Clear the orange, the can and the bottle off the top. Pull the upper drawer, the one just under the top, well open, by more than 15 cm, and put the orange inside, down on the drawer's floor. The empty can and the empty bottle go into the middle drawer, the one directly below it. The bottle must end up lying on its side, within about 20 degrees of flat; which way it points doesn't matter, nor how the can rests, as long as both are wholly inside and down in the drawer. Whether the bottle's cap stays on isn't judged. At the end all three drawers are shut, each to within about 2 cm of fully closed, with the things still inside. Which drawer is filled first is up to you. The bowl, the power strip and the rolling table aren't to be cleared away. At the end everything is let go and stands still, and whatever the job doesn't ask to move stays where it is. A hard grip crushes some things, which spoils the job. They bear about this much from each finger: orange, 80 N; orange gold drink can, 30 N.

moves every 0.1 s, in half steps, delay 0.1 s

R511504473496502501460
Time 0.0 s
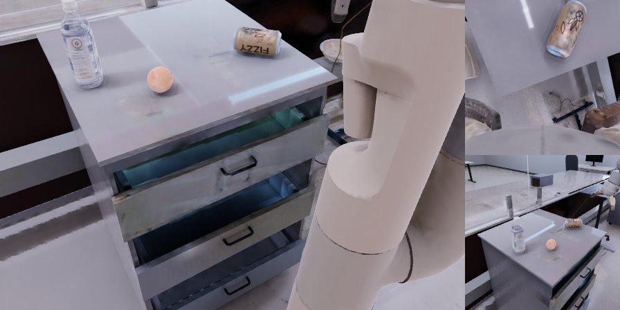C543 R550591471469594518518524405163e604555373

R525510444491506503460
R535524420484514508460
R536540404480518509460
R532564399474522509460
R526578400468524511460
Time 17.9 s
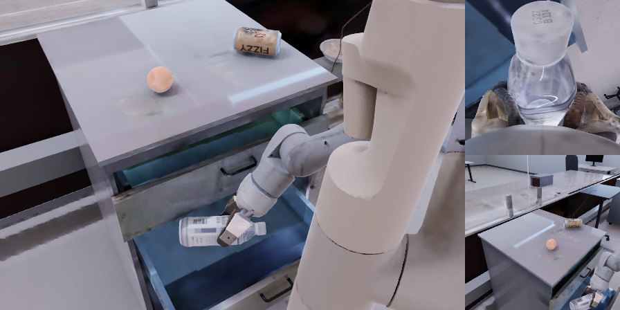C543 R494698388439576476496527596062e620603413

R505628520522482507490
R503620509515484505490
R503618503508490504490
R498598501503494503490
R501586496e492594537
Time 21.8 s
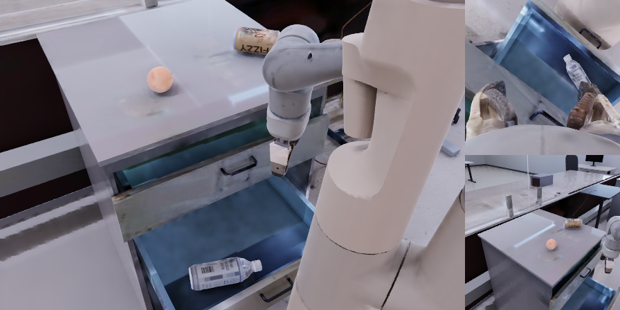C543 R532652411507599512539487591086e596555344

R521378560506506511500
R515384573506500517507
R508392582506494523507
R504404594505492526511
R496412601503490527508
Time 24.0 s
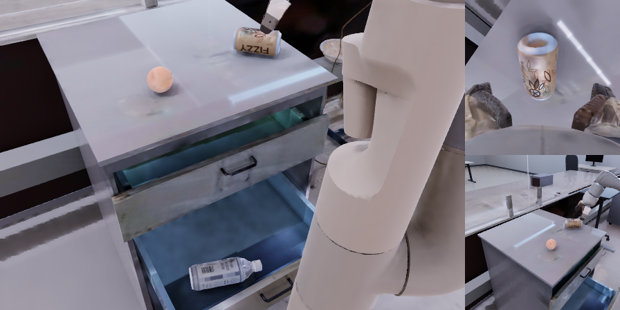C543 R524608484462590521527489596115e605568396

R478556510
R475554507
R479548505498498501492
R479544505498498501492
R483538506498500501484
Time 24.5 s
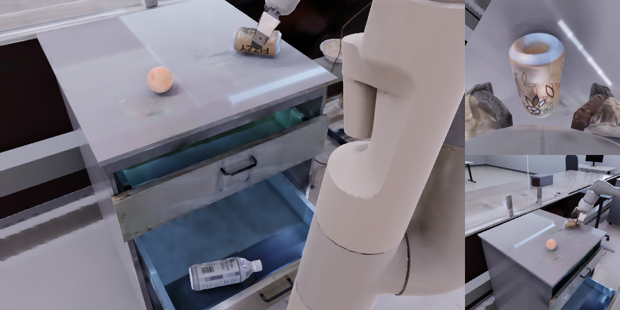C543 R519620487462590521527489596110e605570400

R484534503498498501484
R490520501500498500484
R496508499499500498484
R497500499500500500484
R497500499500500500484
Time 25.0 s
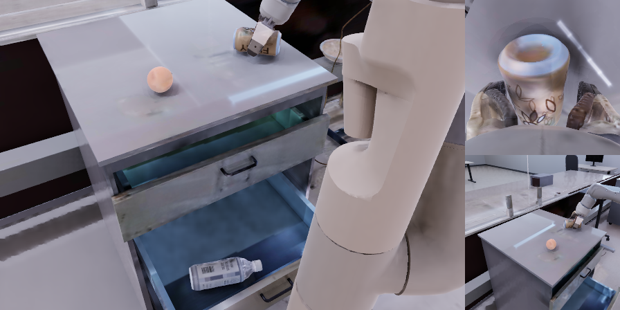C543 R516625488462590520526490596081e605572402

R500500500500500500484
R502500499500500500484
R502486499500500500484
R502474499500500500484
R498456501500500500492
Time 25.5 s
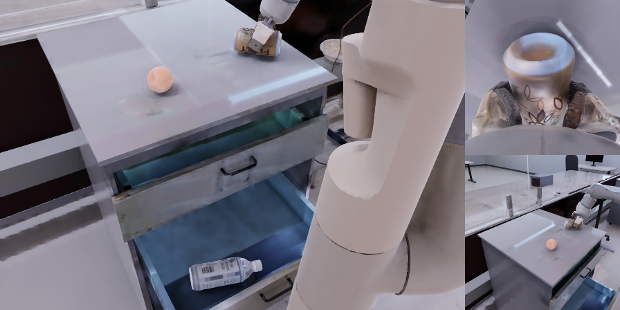C543 R517624488463591520526490596060e604572402

R496448499500498500492
R496448499503498501492
R496454501
R498472501
R496488499
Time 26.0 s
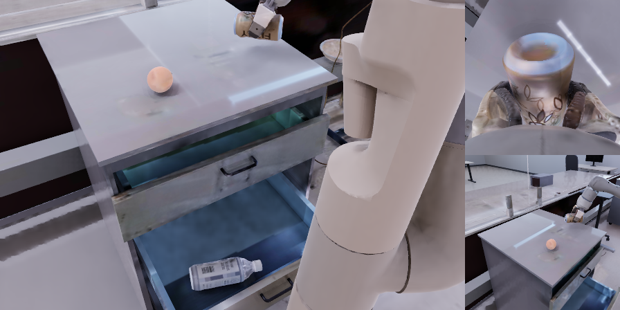C543 R517614488463591520526489596060e602570402

R497496499
R497496499
hold
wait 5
R512480479498498501490
R523460456496494501490
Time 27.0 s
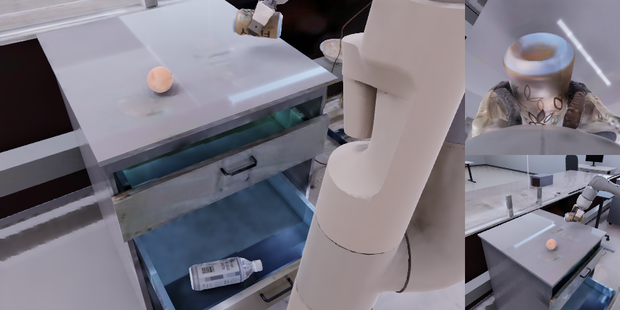C543 R517612486462591519525491596060e603569399

R540454426495488504490
R549464404492484507490
R560484389489480506490
R563498384489478506490
R562512382489478506490e526476387
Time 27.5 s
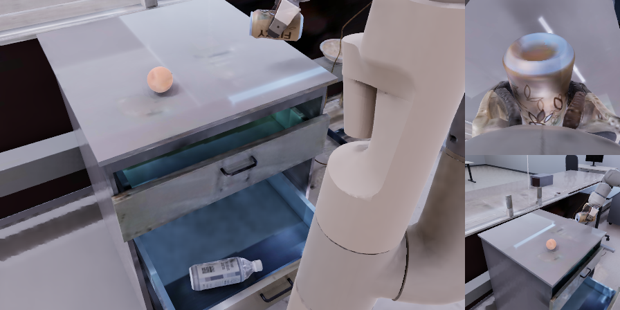C543 R528605461455589504507500600060e609566382

R562522380489478504490e515476388
R564540386489480500490
R558552388489480498490
R550574397489482493490
R545588405490484491490
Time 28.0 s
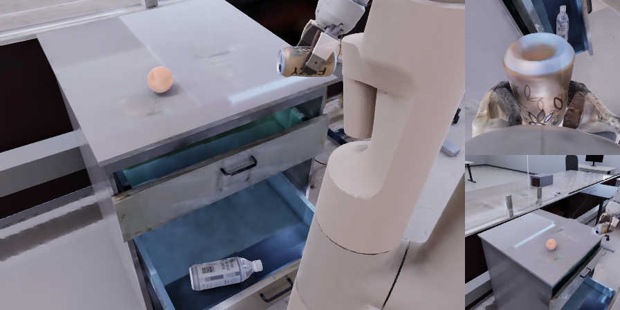C543 R540614434454588487488509599060e613562360

R533606425493490487490
R525618440497494484490
R516628456498496484490
R508632469500498483490
R499636479502500487490
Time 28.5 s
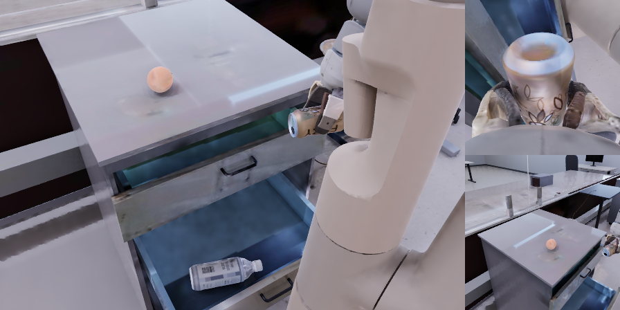C543 R547646419468593481483514598060e613562352

R493636486503500490490
R490636491502500495490
R487636494503502497490
R485638495503502503490
R486638496504502505490
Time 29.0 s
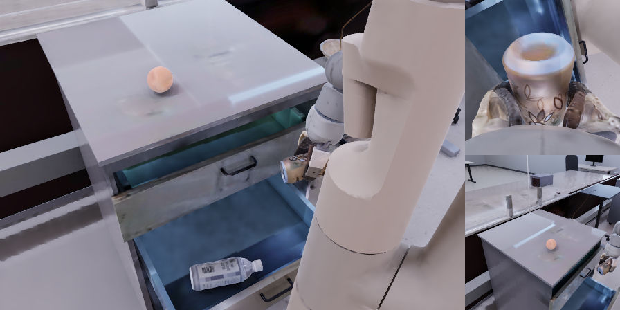C543 R544677419472595487486509599060e617567364

R486638496503502508490
R483636495501500510490
R485638495502502512490
R485640495502502512490
R490630491499500509490
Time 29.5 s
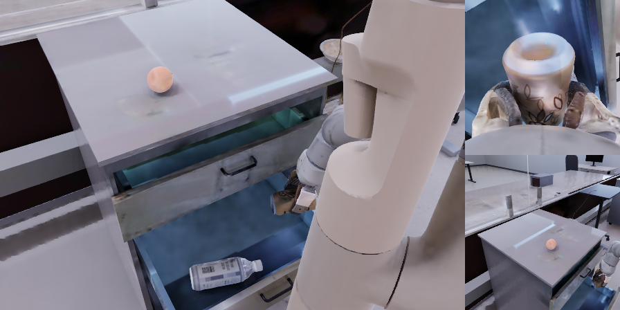C543 R540710421463593495489502599060e623580389

R492620488496498508490
R493600487498498505490
R495586487
R496570489
R497560491
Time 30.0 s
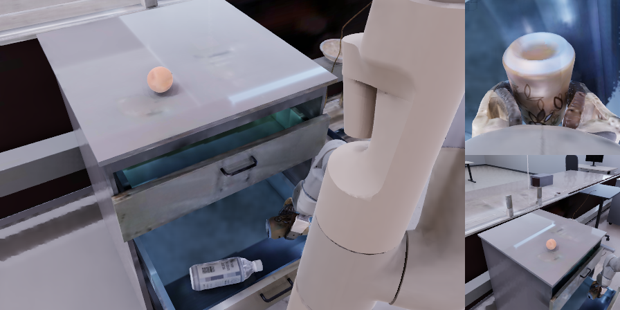C543 R539736421460591495489500599060e625598411

R497546492e506548530
R500540494e506540523
R499532496
R499528496
R499516496499502503523
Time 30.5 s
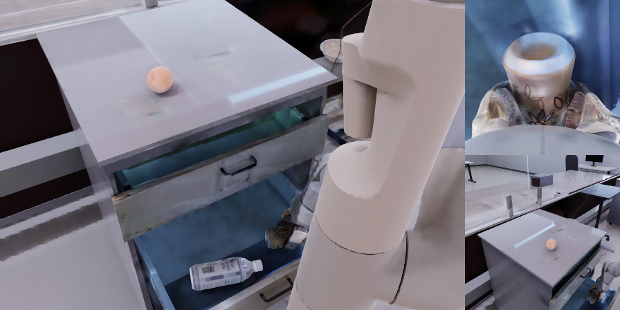C543 R539746420459591494489501599060e627609417

R499508496499502503523
R499502498500500500516
hold
hold
hold
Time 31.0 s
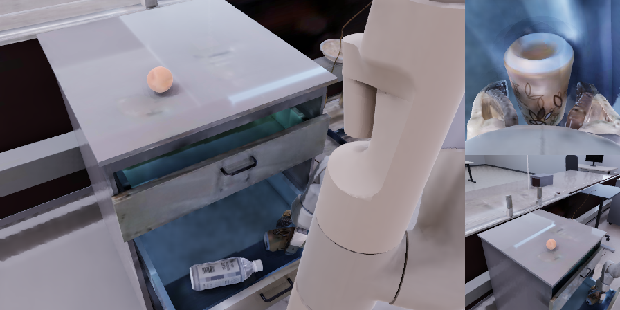C543 R539747420459591494489501599081e627608417

hold
R506472498
R513444500
R518430508
R520428510502502499500
R528432494492520503500
R536436481484536503500
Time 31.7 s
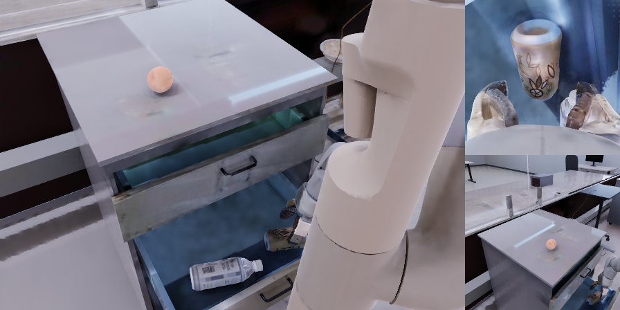C543 R541732419456590493495506600081e625594406

R543450466479548505500
R543460459477554506500
R548470451473556507500e540480390
R549472447471554508500
R556478444472554510500
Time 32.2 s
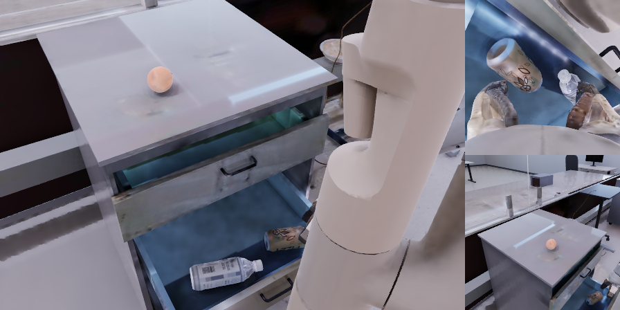C543 R550722409448585494535527590081e632586384

R563480444472554512500
R565492445470554517492
R564502452469554520492
R560524460468552524484
R556538467469552526484
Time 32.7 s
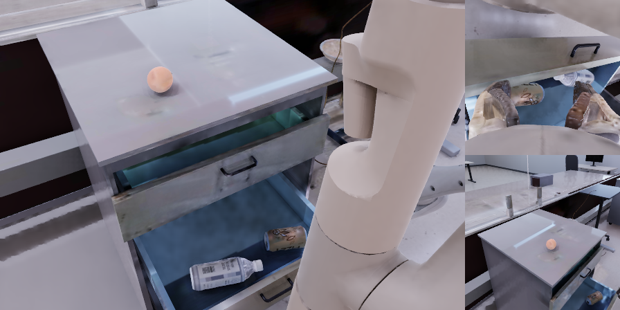C543 R565720395435576498563555555072e644592352

R547554477471550527484
R541564483473546526484
R527568497476538523484
R516570509480532520484
R498550524488518513484
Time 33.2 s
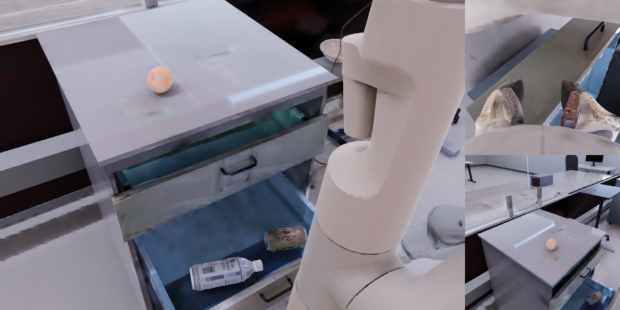C543 R575734392422562510563576515042e655611340

R484530531494508506484e518548527
R479510537499502503484e510526535
R477502536501500502484
R475500543500500500487
R472500548500500500490
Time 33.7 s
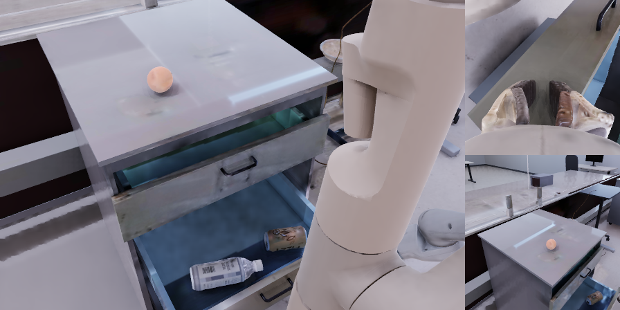C543 R572739400420559513560580507012e659621347

R464498566503500501493
R460498574
R457496581
R455496584
R455496584
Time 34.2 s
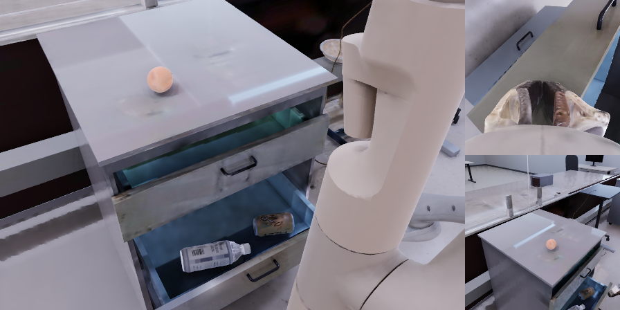C543 R563740415420559513560580507000e658623365

R455496584
R456498579
R459498576
R467498563
R473498550
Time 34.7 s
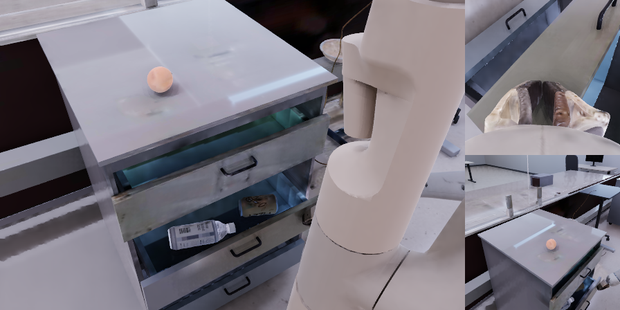C543 R553739434420559513560580508000e654625385

R480498535
R485500529
R493500517e499508509
R497500510e502508499
hold
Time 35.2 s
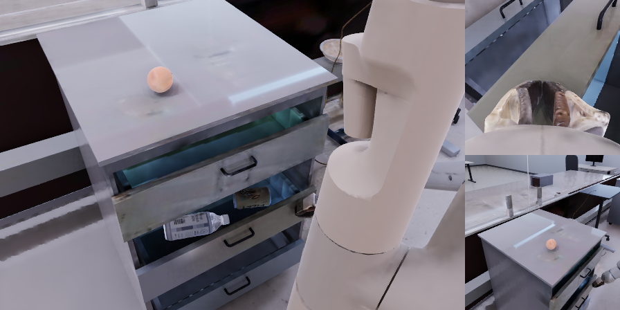C543 R549739440420559513560580508000e652626391

hold
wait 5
R515492476500500500510
R529486449500500500510
R522448431497496510508
R504410435494494519500
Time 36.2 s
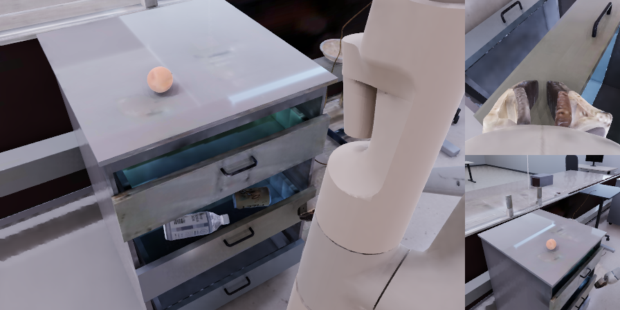C543 R552736435419557512558581508009e654625384

R478386455492494526500
R455380469492492531500
R446378473492488532500
R448378472492488532500
R453376470492486532507
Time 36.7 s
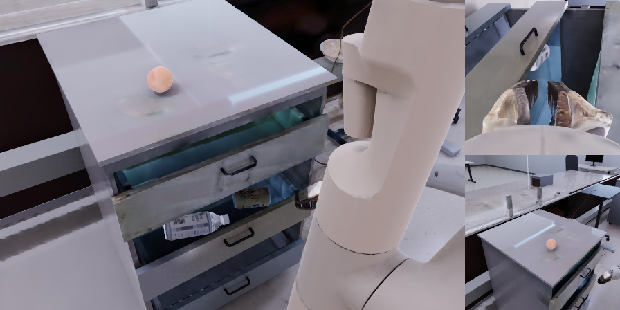C543 R541703424405532501532595505010e657624367

R456376467492484532507e505520473
R463374467492482531530e503522480
R465372468492480532527
R450394473494482525528
R432418477494486519515
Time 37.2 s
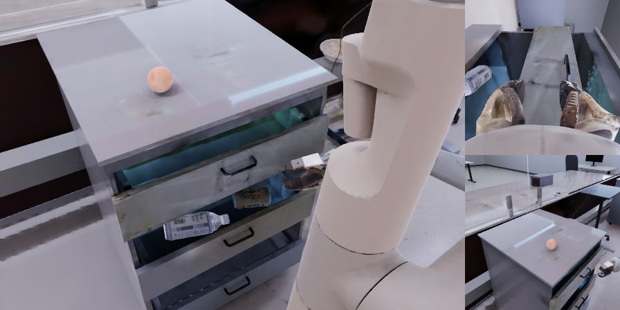C543 R531671417401505485505600501048e657627365

R421456479498490511508
R419488482499494504500
R430500482498496501493
R438502482498496501493
R450502486500496500495
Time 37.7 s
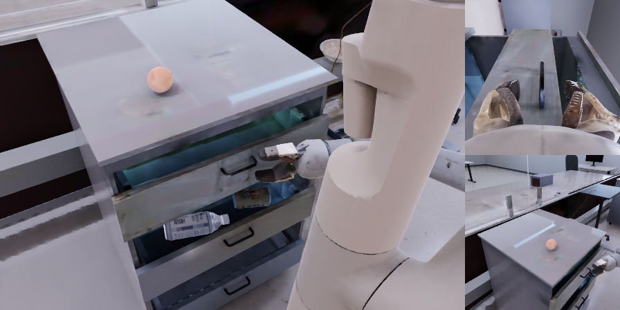C543 R514665416402500482500600500051e655631376

R457502486
R477504489498496501460
R492506488498496501460
R497506491499498498466
R497506492499498498485
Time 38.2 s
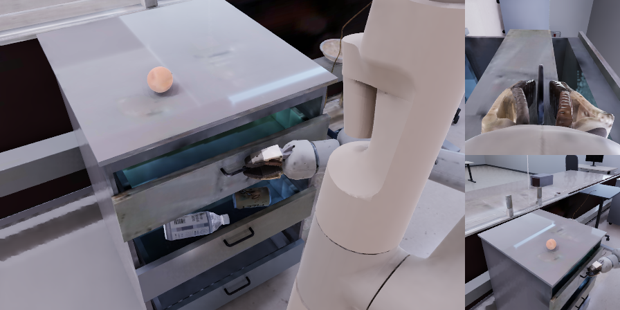C543 R508666415402500481500600500008e653633382

R497502492500498500493
R497502492500498500493
R497502492500498500493
R497502492
R497502492
R497502492
R497502492
R497502492
R497502492
R497502492
R497502492
R497502492
R497502492
R508502476
R517502458
R533502431
R540502416
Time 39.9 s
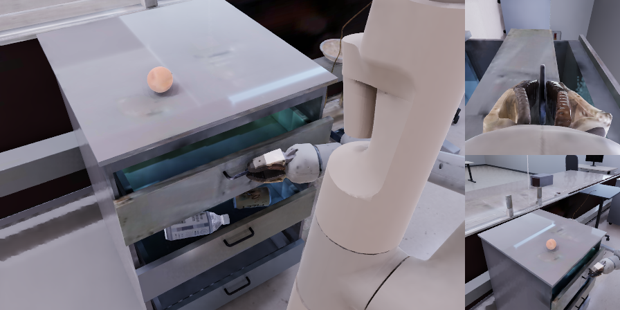C543 R510666411402500481500600501008e654632376

R547502405
R548502402
R547502400
R548502402
R541502411e488486366
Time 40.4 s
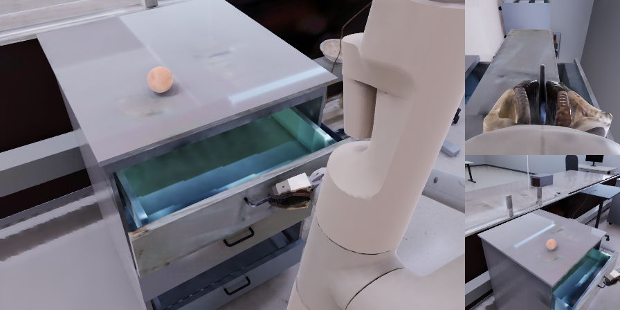C543 R523666387402500481500600501008e657628345

R536502421e482488379
R525502440
R519502451
R508502469
R502502480
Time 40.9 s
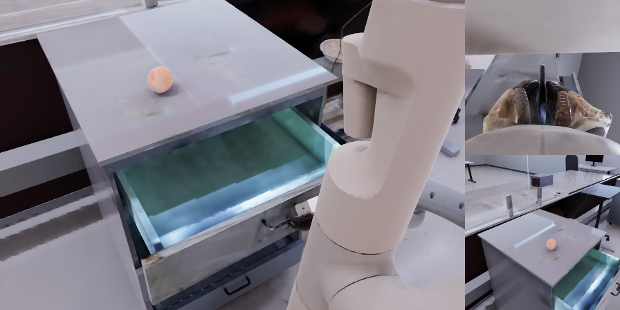C543 R530666376402500481500600501008e654626324

R497502486
R498502488
R498502488
R498502488
R498502488
R498502488
R498502488
R498502488
R498502488
R498502488
R498502488
R498502488498498501537
R498502488498498501537
R531502504500500500528
R562500514500500500508
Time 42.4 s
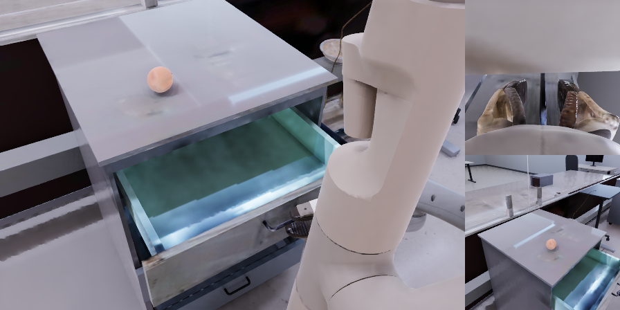C543 R531665373402499479499600500043e652623321

R576480524502502495500
R579458525504500492500
R549420529510494481500
R516390533517488471500
R472384535523482464500
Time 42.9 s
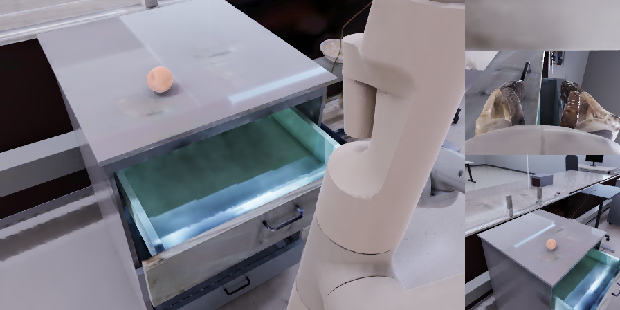C543 R545650379404511473510599507043e643606318

R446394538526480461500
R424406544528476460500
R414418552531476461500
R406434563535476466500
R402444571536478470500
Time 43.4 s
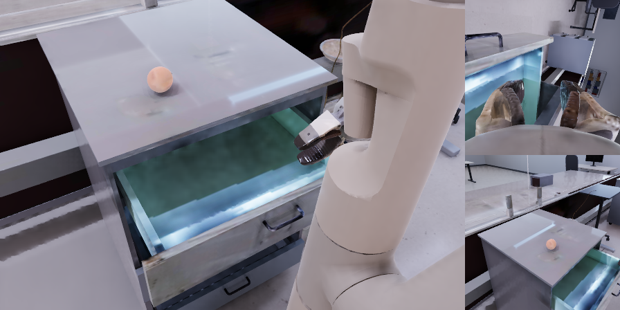C543 R530629390418545465535588532043e628580331

R400454578537480474500
R402464584541482477500
R400466584541482479519
R400464584542484481519
R399458580543486483528
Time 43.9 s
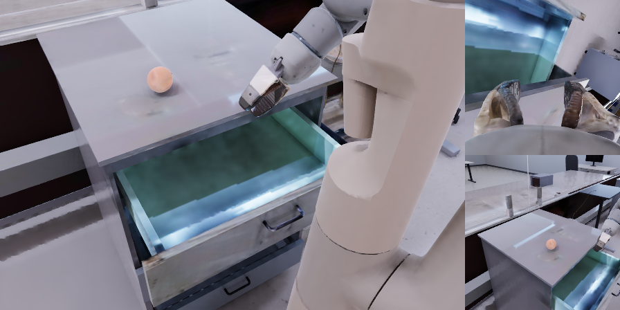C543 R504619414438575476545559567061e614567362

R398454577545486482519
R398450570545488482528
R397448562543490483519
R402454554537492485517
R407462548534492488509
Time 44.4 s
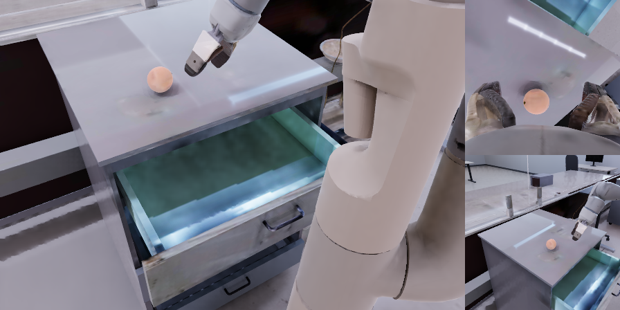C543 R481608433453588504547521586100e598562386

R419484540528494490505
R429500532523494492500
R450516520511496496500
R466526512
R484520510
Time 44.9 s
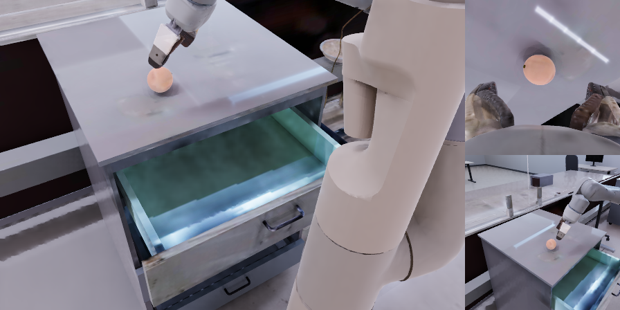C543 R466608440458589517544504590104e586563401

R495508504
hold
hold
R489522506
R478542510502500499500
R476552511
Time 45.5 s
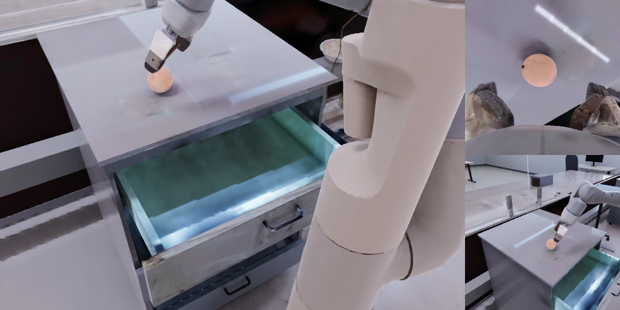C543 R464612441458589518544503590104e584564403

R477548508
R482546509499500498492
R482542509499500498492
R484536508500500500485
R486530507498500501489
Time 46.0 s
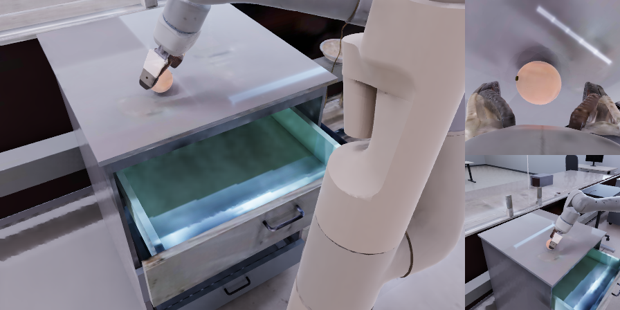C543 R459623443459589518544502590093e580567410

R493518505498500501484
R496508501500500500484
R501502502500500500484
R501502502500500500484
R500502500500500500484
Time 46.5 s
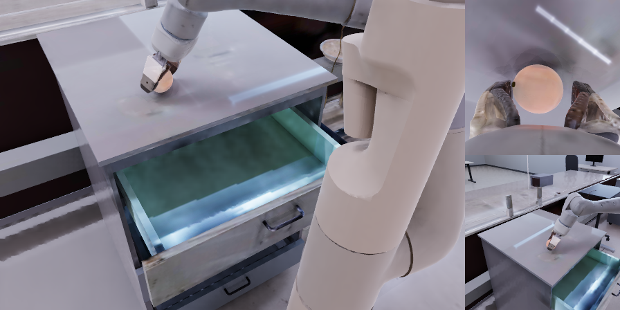C543 R458626444459589517544503590067e580567411

R501502502500500500484
R501488502500500500484
R501474502500500500484
R498458501500500500484
R495446498501500502484
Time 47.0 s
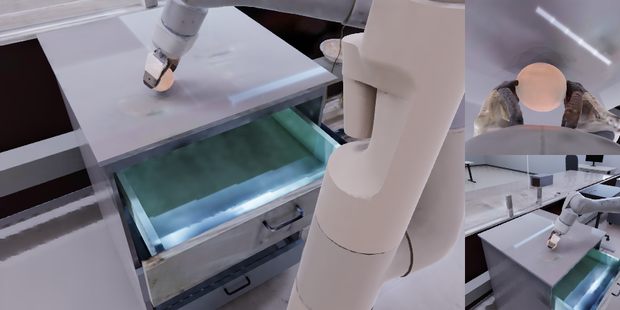C543 R459622444460590517544503590051e579567411

R495446498501500502492
R497452499501500502492
R497472499501500502492
R497486499
R499494498
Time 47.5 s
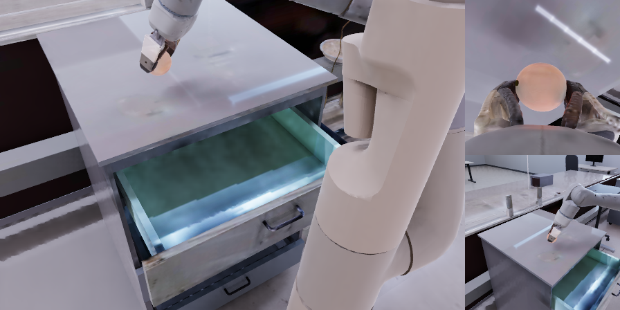C543 R458614444459590517545503589051e578566410

R497494499
R499496498
R499496498
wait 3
R510480480499500498490
R520460461499502496490
R534466428499504492490
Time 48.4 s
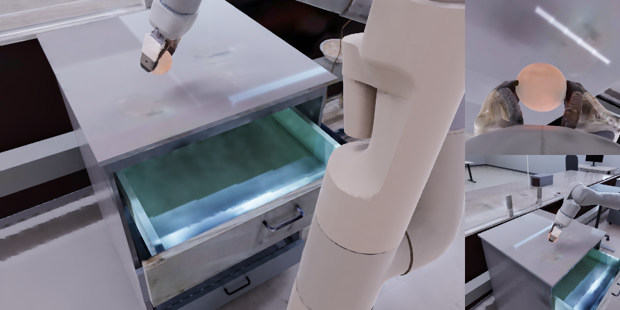C543 R460610440460590517545503589051e580564406

R547486407497506486490
R558514394496506482490
R559532392496506482490
R561542391497506480490e523470422
R558542394497506480490e518472426
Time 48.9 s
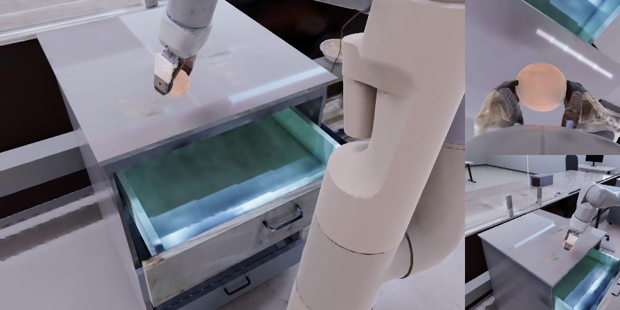C543 R473614413475596513550502587051e584559393

R556552400496508478490
R554564400494506477490
R543590425491504480490
R535610449489506481490
R527626474488506483490
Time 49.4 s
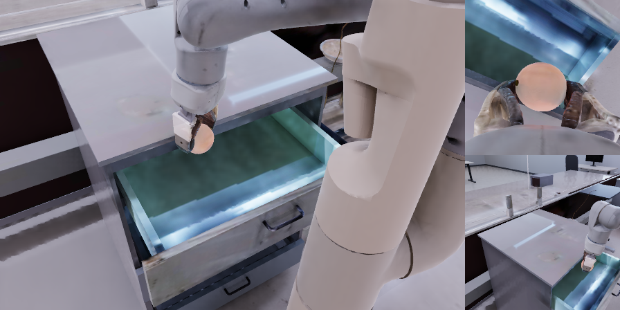C543 R485633392493599507556498583051e584556386

R515632484489502487490e466516565
R511624496493500492490e463516564
R509614501494500494490
R505598502496500495490
R504584501
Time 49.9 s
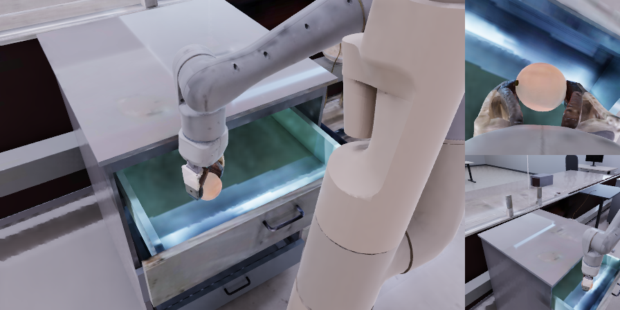C543 R487662390499600501558500582051e577560399

R504566499
R504556499
R502546499
R504540499
R503534501
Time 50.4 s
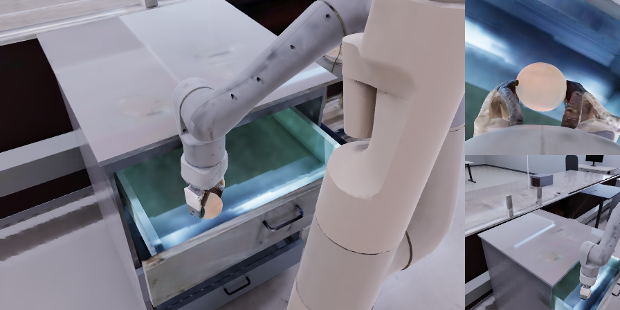C543 R487675390499600501557500582051e571563408

R503528501
R502518499499500498526
R502508499499500498526
R503504501500500500517
R503504501
